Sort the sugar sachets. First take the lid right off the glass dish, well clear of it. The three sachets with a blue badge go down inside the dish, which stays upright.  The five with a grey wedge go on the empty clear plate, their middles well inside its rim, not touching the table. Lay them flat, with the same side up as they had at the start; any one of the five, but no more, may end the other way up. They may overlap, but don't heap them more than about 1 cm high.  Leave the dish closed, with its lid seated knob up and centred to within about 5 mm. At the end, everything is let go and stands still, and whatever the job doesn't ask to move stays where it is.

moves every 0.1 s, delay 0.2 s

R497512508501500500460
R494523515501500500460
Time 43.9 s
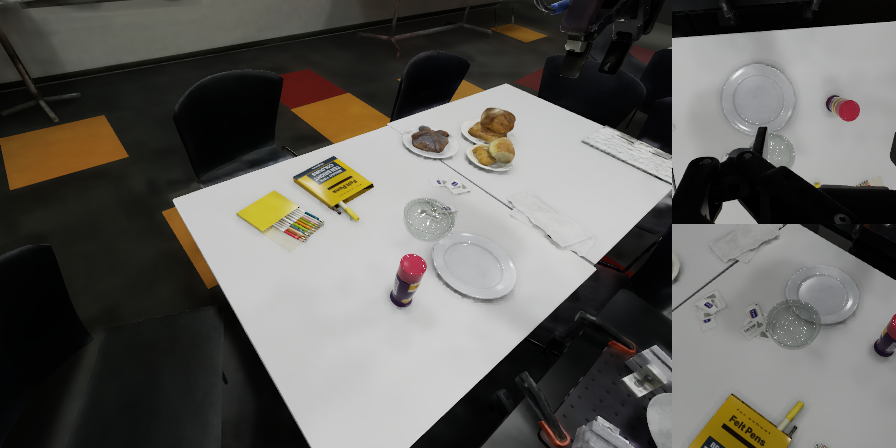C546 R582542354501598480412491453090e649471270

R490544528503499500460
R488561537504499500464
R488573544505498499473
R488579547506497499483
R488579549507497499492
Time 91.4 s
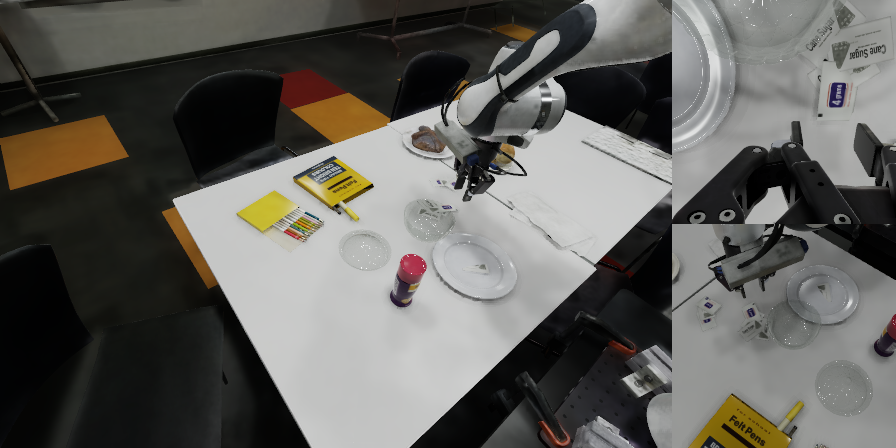C546 R591639413501600498480502598044e609499327

R498509510
R499508507
R499506504
R499502501
hold
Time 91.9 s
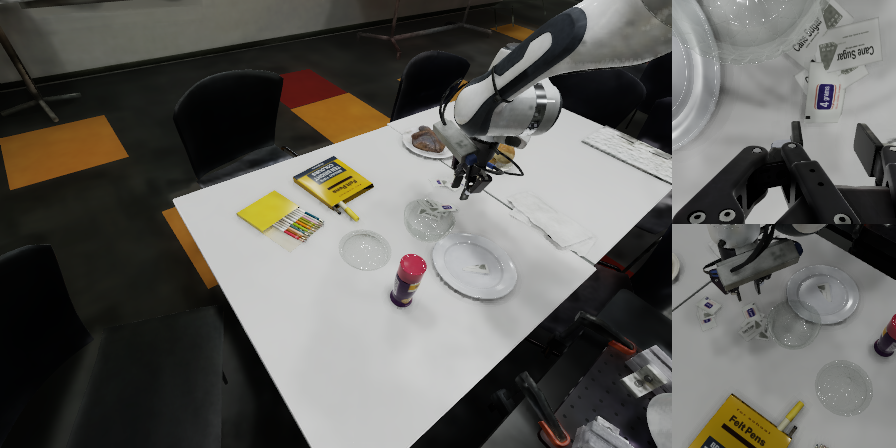C546 R591642416500600500479500598044e608500328

R499497499
R500497499
R500497498
R501498498
R501498497
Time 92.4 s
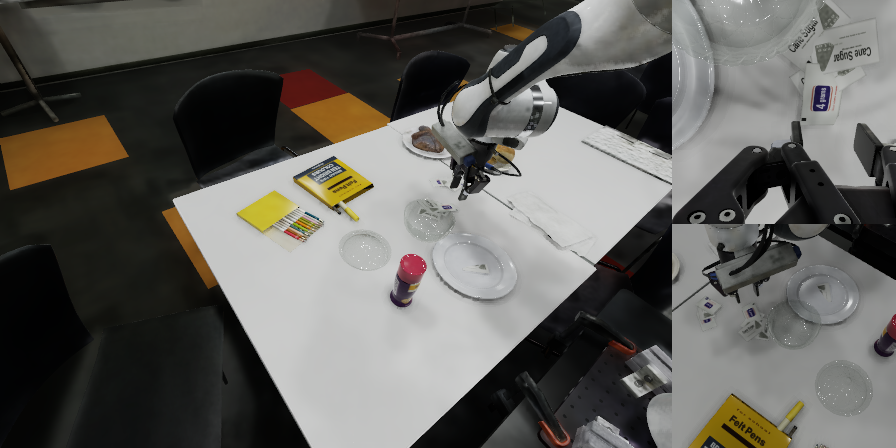C546 R591642417500600500479500598044e607501328

R501498497
R501498497
R501498497
R501498497
R501498497
R501498497
R500498498
R500499498
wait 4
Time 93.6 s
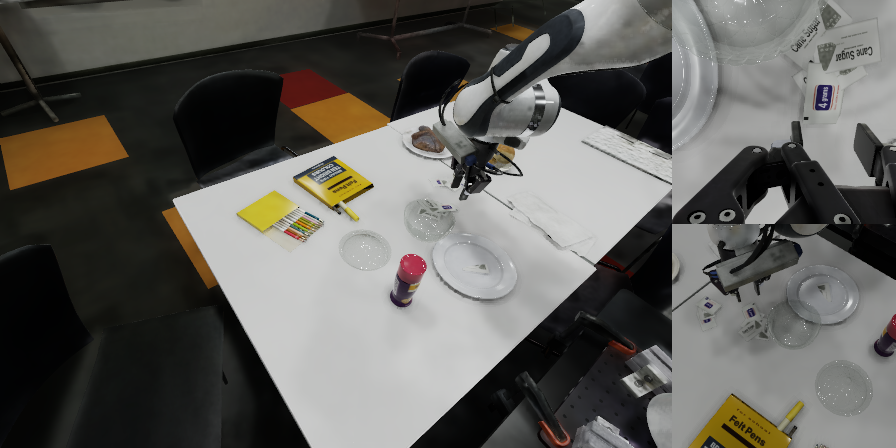C546 R591641416499600500479500598044e608501328

hold
R499511502
R499520503
R499526505
R500530508
R501527510
R500525511
R499521512
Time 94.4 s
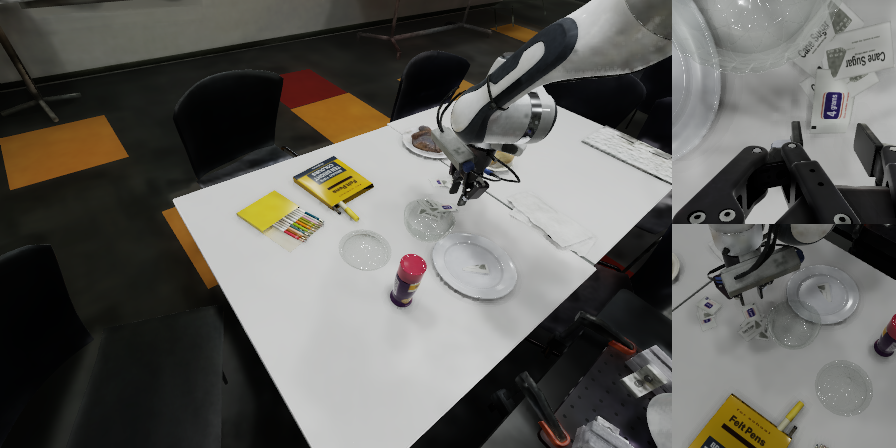C546 R591646414499600499479501598044e607502329

R498520512
R498519511
R499519511
R499518511
R499517511
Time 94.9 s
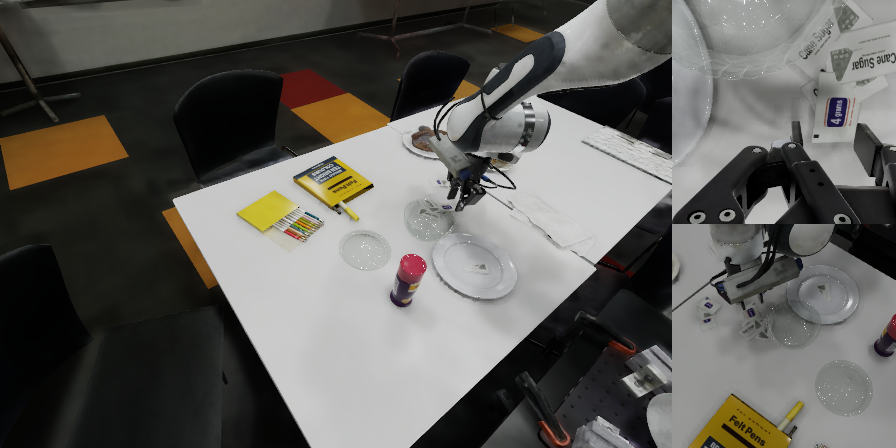C546 R591651415499600499479501598044e606506332

R499515510
R499513510
R499511510
R499510510
R499510510
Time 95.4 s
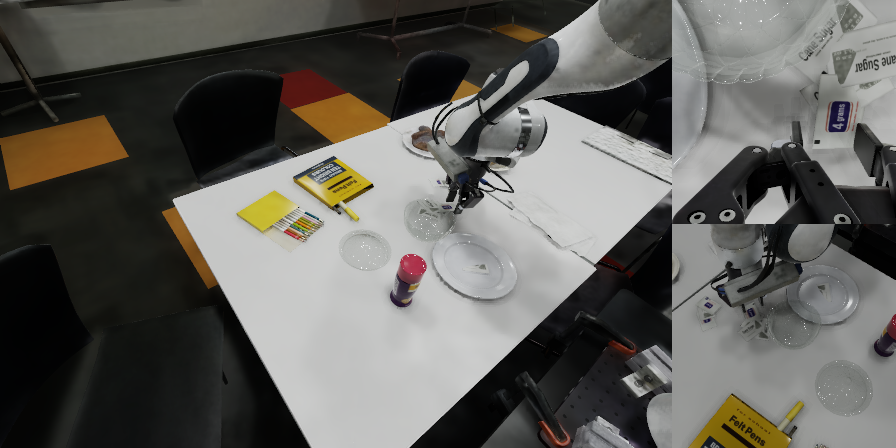C546 R591653415499600499479501598044e606507333

R499510510
R500509508
R500507506
R500504503
hold
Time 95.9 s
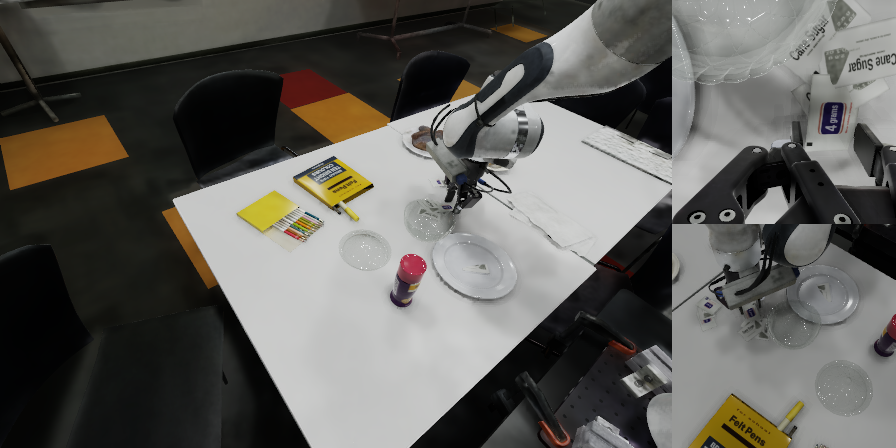C546 R591655417500600499479500598044e605509334

hold
hold
hold
R500500499500501500460
R500500499500501500460
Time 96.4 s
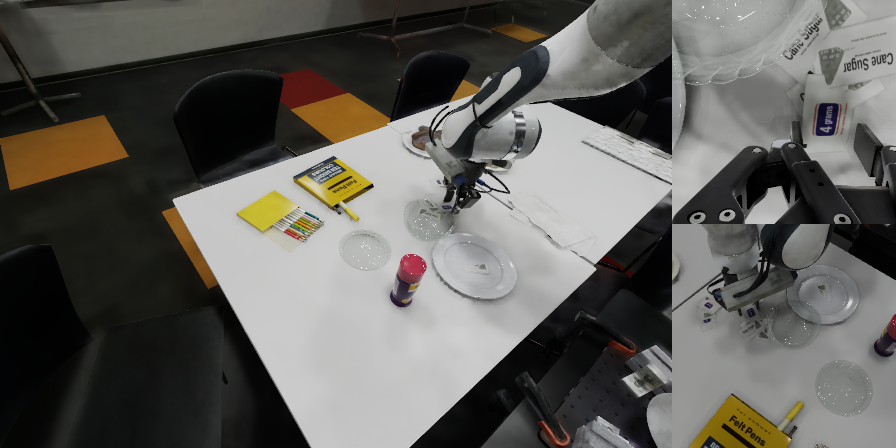C546 R590655418500600500479500598044e605510334

R500500499500501500460
R501498497500501500468
R501498497500501500468
R501498497500500499468
R501498497
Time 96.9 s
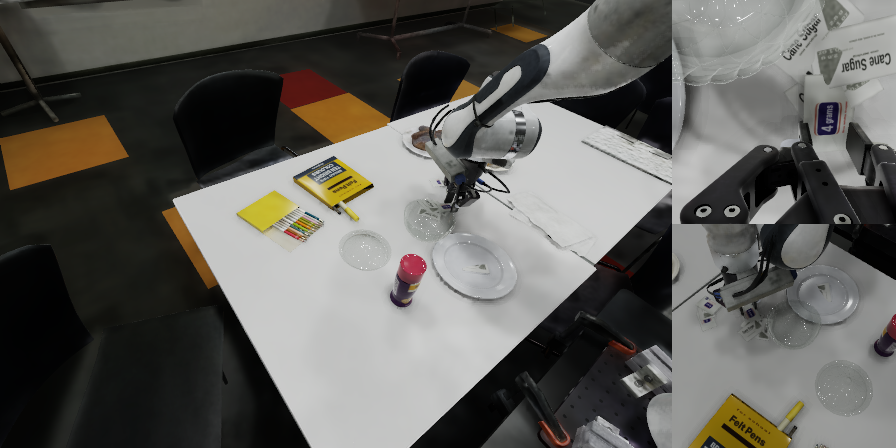C546 R590655418499600500479500598033e605510334

R501498497
R501498497
R501498497
R501498497
R501498497
R501498497
R502498498
R502498498
R503498499
R502498499
R502498499
R502498499
